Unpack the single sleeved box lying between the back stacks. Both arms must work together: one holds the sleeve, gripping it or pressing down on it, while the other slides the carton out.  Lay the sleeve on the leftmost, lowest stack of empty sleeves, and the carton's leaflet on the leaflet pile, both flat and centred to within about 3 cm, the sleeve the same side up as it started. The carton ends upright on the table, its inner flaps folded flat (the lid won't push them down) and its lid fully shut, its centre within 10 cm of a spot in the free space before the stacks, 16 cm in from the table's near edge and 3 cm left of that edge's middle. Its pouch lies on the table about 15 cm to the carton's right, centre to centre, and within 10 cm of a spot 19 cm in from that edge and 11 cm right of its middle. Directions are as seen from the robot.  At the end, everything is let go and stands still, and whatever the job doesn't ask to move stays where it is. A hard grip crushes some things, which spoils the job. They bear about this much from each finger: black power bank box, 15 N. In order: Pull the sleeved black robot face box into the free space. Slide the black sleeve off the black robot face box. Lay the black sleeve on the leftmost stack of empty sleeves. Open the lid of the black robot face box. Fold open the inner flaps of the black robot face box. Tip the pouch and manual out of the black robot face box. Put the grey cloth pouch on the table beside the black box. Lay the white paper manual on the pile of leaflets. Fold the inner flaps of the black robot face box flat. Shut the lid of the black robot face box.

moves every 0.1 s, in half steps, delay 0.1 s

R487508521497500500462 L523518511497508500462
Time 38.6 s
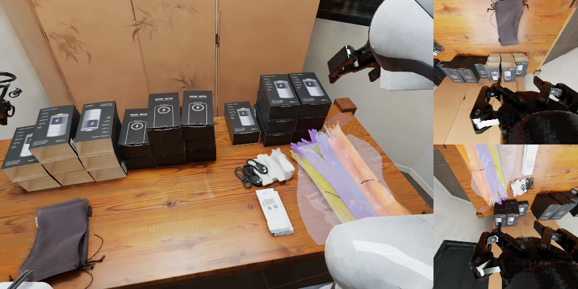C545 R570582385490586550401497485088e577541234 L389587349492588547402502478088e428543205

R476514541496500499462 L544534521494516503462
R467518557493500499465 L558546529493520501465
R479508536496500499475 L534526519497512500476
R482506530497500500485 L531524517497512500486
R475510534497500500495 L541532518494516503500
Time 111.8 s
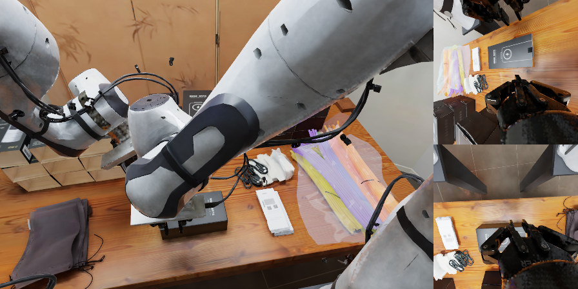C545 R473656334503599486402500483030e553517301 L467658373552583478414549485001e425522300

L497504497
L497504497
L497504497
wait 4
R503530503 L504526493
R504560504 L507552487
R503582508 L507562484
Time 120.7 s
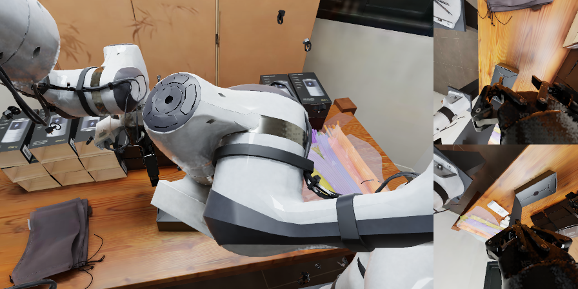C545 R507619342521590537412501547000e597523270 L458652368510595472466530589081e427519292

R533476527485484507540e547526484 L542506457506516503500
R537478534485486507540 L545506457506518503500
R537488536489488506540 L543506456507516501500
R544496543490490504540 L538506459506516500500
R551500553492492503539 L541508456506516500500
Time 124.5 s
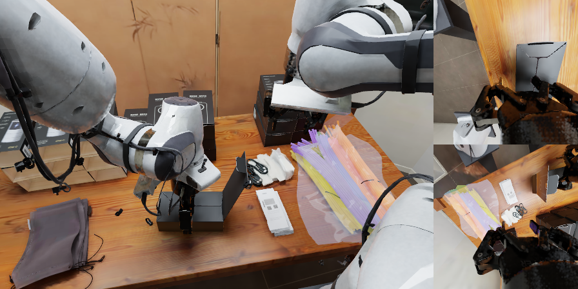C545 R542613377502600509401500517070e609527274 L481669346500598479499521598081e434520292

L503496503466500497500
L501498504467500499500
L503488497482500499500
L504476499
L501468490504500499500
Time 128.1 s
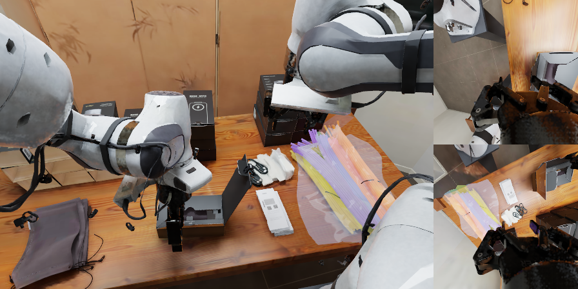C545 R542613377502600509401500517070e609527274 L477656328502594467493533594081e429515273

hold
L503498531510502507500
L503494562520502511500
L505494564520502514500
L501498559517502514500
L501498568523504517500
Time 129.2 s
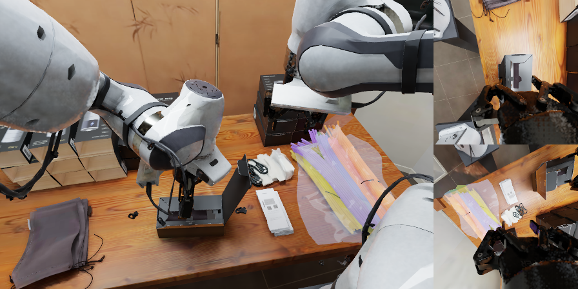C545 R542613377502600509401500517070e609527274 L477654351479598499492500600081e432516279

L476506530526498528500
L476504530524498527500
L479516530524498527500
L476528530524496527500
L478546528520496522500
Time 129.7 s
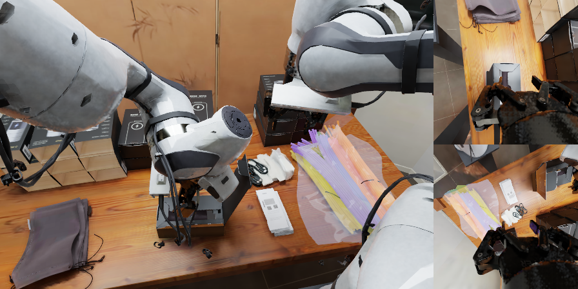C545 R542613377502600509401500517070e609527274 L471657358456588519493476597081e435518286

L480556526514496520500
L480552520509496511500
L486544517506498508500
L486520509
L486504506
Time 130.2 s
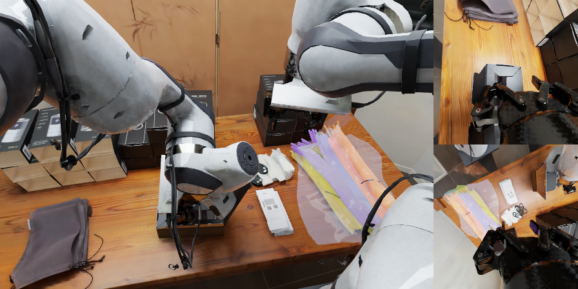C545 R542613377502600509401500517070e609527274 L466669362445580525494466594081e440524299

L489484503
L489472503
L484470499
L479474499
L479488496494500500500
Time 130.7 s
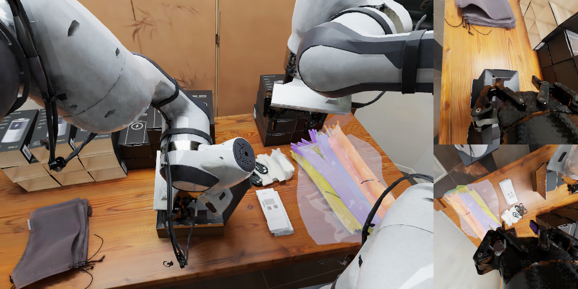C545 R542613377502600509401500517070e609527274 L463664363445579526494465594081e439522296

L484496496487500499500
L486500494484500499500
L487496499490500499500
L493496499
hold
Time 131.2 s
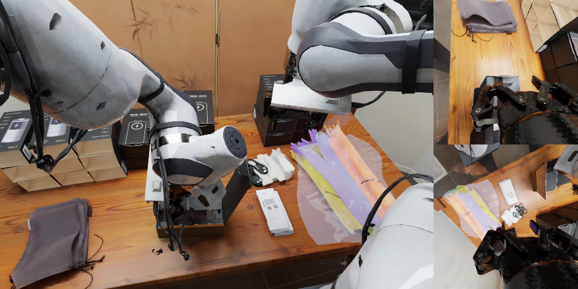C545 R542613377502600509401500517070e609527274 L460663362446582520494473596081e437521294

hold
hold
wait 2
L528490500513506484500
L557480499524512467500
L566476492531518460500
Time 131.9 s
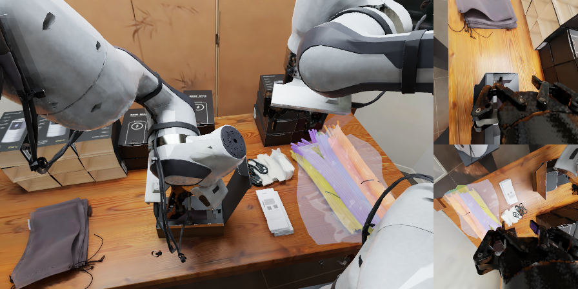C545 R542613377502600509401500517070e609527274 L464662362453585525494468595081e436520291

L562484491529518464500
L572500495529518464500
L575506498529520464500
L558516507524516473500
L543526514518512479500
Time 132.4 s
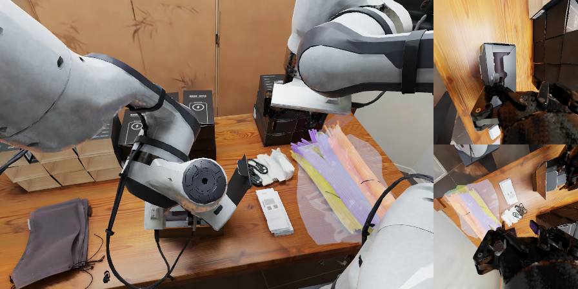C545 R542613377502600509401500517070e609527274 L483659360488584553495446584081e433517282

L523534522508506489500
L507534524
L496518527
L500506525
L502486516
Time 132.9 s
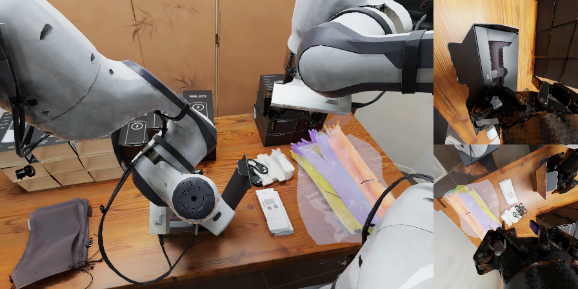C545 R542613377502600509401500517070e609527274 L487665366496581558495442581081e435520292

L501474507
L499466513494500500500
L496470516489500500500
L494486517473500499474
L499498516463500498474
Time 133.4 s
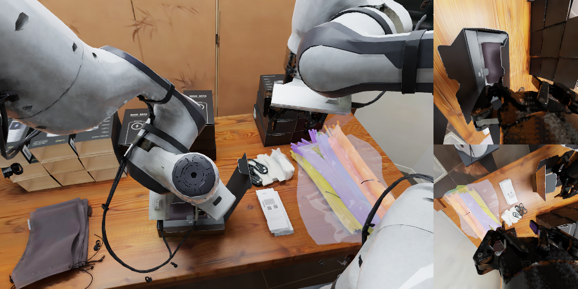C545 R542613377502600509401500517070e609527274 L487659369496585553494447584079e433519289

L500506506459500496460
L501510499465500499460
L504510493473502499468
L504510490470502499460
L503514489465500499464
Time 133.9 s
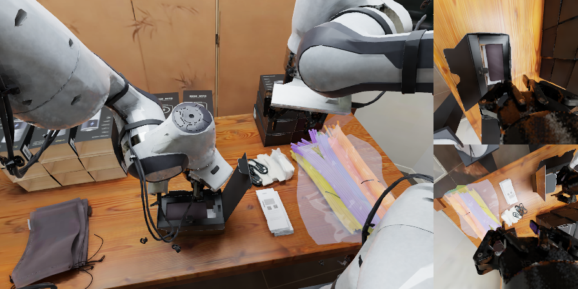C545 R542613377502600509401500517070e609527274 L486660370498596528494472596032e432519291

L506514486459500496474
L507508487462500496484
L504504490477500497494
L504504496492502500500
L503504497
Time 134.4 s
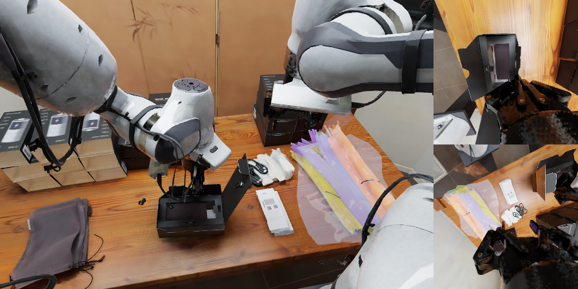C545 R542613377502600509401500517070e609527274 L486662367500600501493499600002e432521296

L503504497
L501504499
L501504499
L501504499
L501504499
L501504499
L501502499
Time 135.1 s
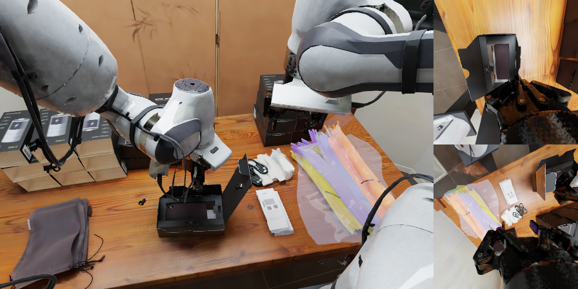C545 R542613377502600509401500517070e609527274 L487662367500600501494499600002e432521295

L501502499
L501502499
L501502499
L501502499
L501502499
L501486493
L503468489
L498454484500496500498
L490450487500492500498
L474464489500480500498
L463474492500468500498
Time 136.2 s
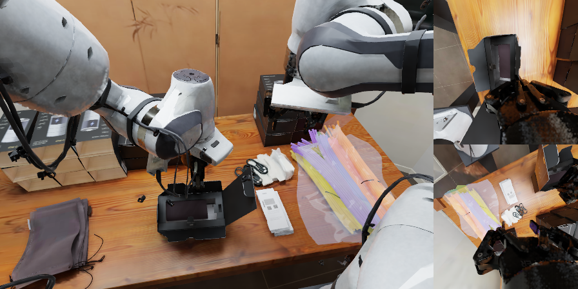C545 R542613377502600509401500517070e609527274 L486655364500600501488499599002e432518288

L457480492500462500498
L460482492500462500498
L462482493500462500498
L459480493501462501498
L459480493501464501498
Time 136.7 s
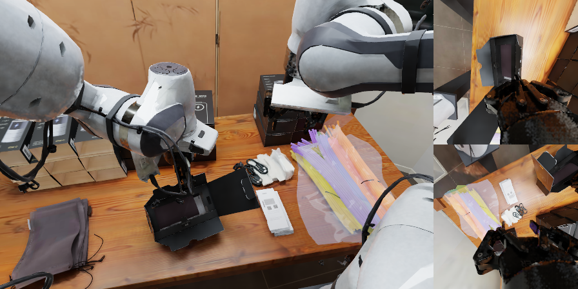C545 R542613377502600509401500517070e609527274 L476651363499600500454500589002e431516279

L460480492500464500498
L462482493501462499498
L460482495501462499498
L460482492500462500498
L462480493500462500498
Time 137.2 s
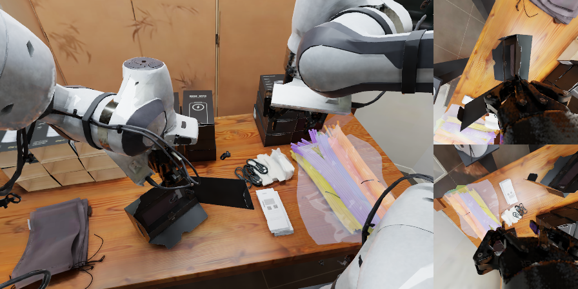C545 R542613377502600509401500517070e609527274 L466648361500600500426499567002e430515270

L462480493501464501498
L462480493501464501498
L467496493500468500498
L473506496500474500498
L494518494501488499498
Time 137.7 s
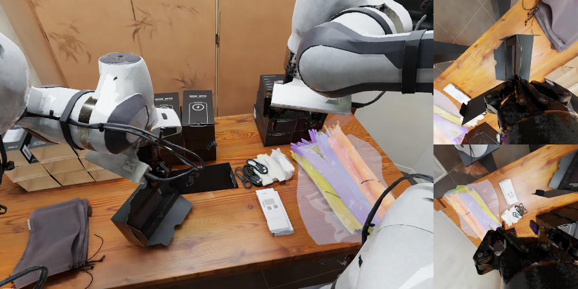C545 R542613377502600509401500517070e609527274 L457645359499600500408499540002e430515264

L513516496
L527514493
L527510493
L528508491
L528508491
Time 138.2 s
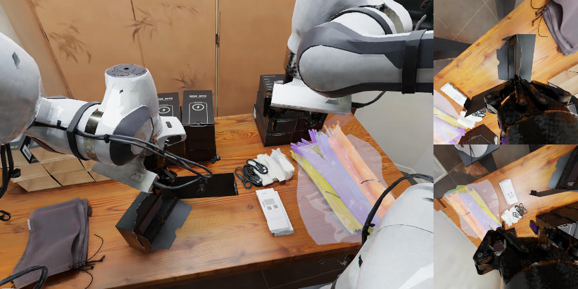C545 R542613377502600509401500517070e609527274 L461650357499600500407499537002e430515266

L527508490
L525506491
L506502500500498500540
L486498509500498500540
L472498514500500500540
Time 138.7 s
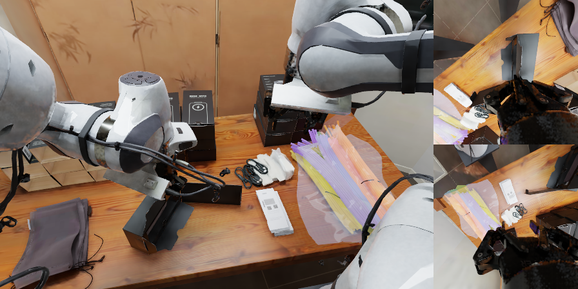C545 R542613377502600509401500517070e609527274 L465652356499600500407499537010e431515268

L470496513500502500540
L483510509500500500540
L492522503500500500532
L497528503501500499523
L496522504503500500513
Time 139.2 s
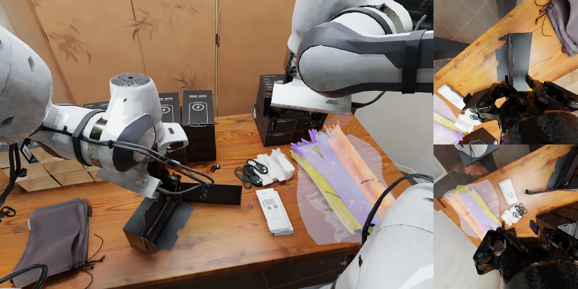C545 R542613377502600509401500517070e609527274 L461655357499600499407500537058e430515271

L496514504
L499512501
L497512503
L494512503
L497514503
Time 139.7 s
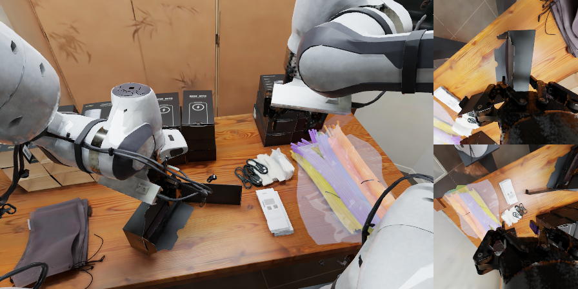C545 R542613377502600509401500517070e609527274 L460659357499600500407499537067e430516276

L499508501
hold
L497496503
L497496503500500500460
L497496503500500500460
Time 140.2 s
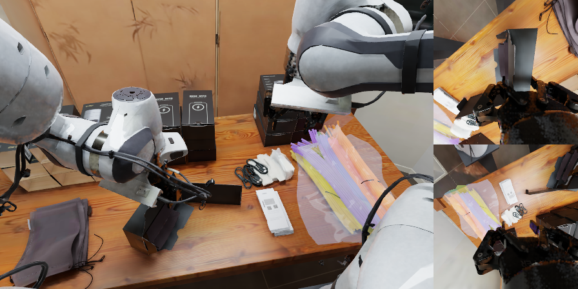C545 R542613377502600509401500517070e609527274 L460661358499600500407499537065e430516278

L499496501500500500460
L500498500500500500460
L500496500500500500460
L500496500500500500460
hold
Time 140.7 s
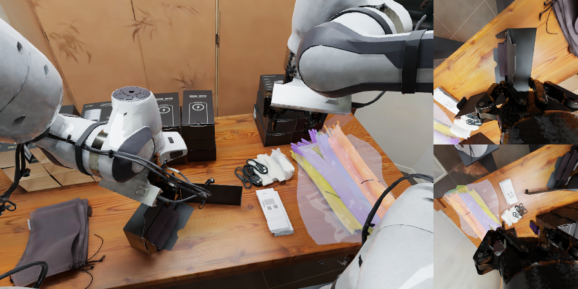C545 R542613377502600509401500517070e609527274 L460661358499600500407499537054e430516278

hold
hold
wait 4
L500494497509500506490
L499488493516498510490
L496484487520498514490
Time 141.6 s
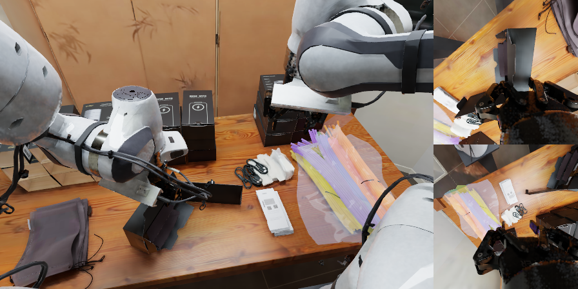C545 R542613377502600509401500517070e609527274 L460660358497600503407496536054e430516275

L493486487518498513490
L496486493520496511490
L497488492520496511490
L496486490520498511490
L496484490518498513490
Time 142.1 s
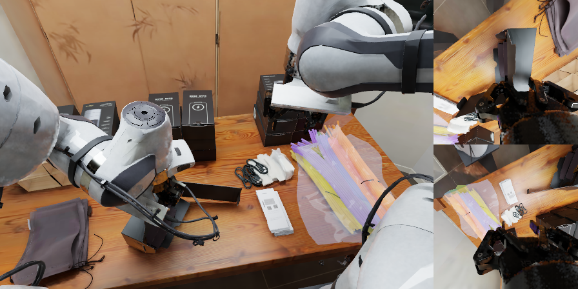C545 R542613377502600509401500517070e609527274 L459656355486597520407480532054e434516261

L496486493518498513490
L497486492520498511490
L497488492520496511490
L494490492518496513490
L497492494518496513490
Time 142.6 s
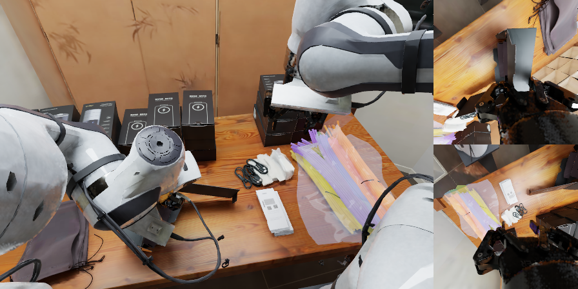C545 R542613377502600509401500517070e609527274 L458652352475590535410466526054e441520247

L497492494518494513490
L497494494518494513490
L497494494518494513490e522522463
L499494496517494511490e520520469
L499496493516494513490
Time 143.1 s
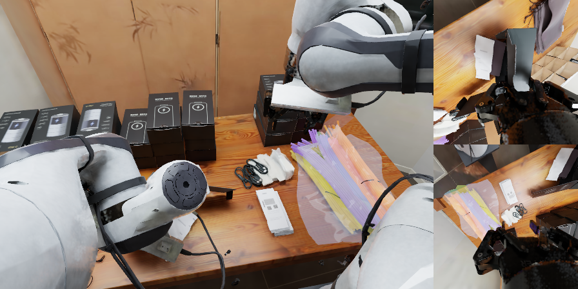C545 R542613377502600509401500517070e609527274 L457650351463580547413452514054e448526235

L500496494517494514490
L501496496517492514490
L494496503511494508490
L489496509506496506490
L480496511
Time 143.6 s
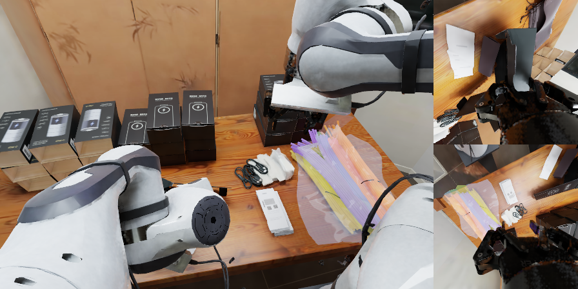C545 R542613377502600509401500517070e609527274 L456649350452569554419442503054e454532228

L485498510
L487498507
L494498506
L493498507499502501490e497492511
L492498509e496490513
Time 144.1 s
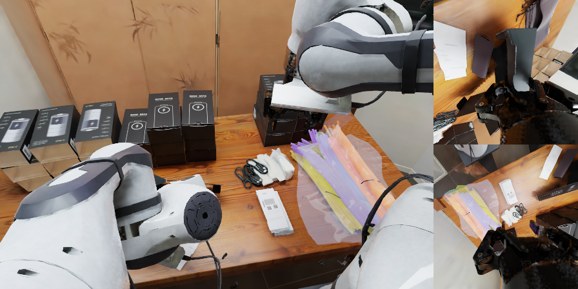C545 R542613377502600509401500517070e609527274 L452648351451569554419441502054e455533228

L487500507
L492500506
L497500503
hold
hold
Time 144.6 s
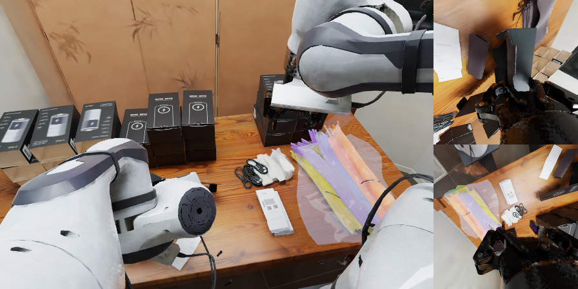C545 R542613377502600509401500517070e609527274 L450648352451569553420440502054e454531230

hold
R470516471497502500500 L476492510487506482490
R440530441496504501500 L449484517474508466490
R422538426496506501500 L431484516463510455490
R427534431496506501500 L436484513463512458490e370440555
R429534433496506501500 L441476518464514456490e363458542
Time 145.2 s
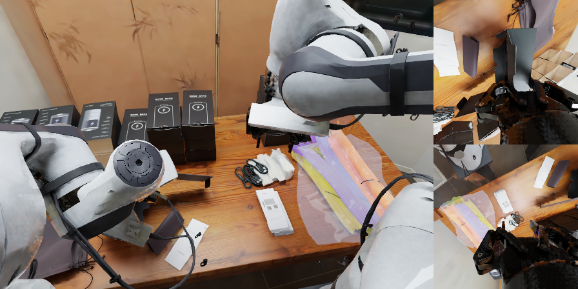C545 R530619366501600506402500519070e608526275 L441645356468584544410458514054e441523237

R424536431497506500500 L429480515460514452490e359468544
R424536431497506500500 L424482518459516448490e363474551
R426534433496506501500 L421478521456516445490e377482556
R424534434496506501500 L421478521456516442490e397486567
R424538434496506501500 L422476522457516444490e424488583
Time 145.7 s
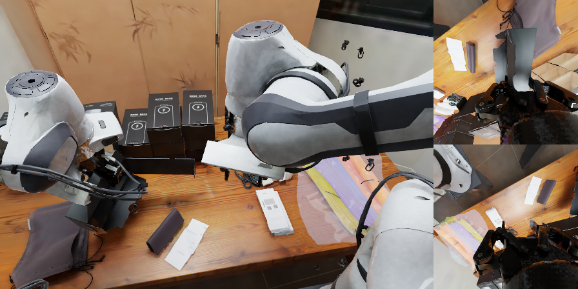C545 R512628348501600502403501524070e603523280 L426640360499598521404493528054e419517246

R422544446497508503500e434470530 L428474525460516447490e454488601
R418550458497508503500e413468535 L438474526466514455490
R415560484497508500500 L454478524469512464490
R414564502499508499500 L448478522469512464490
R418568521500508500500 L465484516481508476490
